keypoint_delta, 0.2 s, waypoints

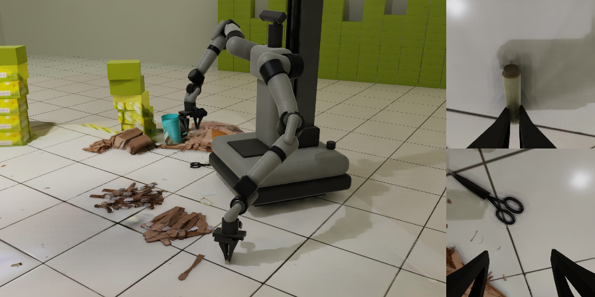R -152 668 2113, 6 100 -7, -77 0 -64, 59. L 17 860 1292, -6 98 -21, 97 0 -25, 8. Camera 876, 0 34 94, 100 0 0

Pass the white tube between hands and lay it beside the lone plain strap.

R499502500524500522480500479 L500500500525501494475500507
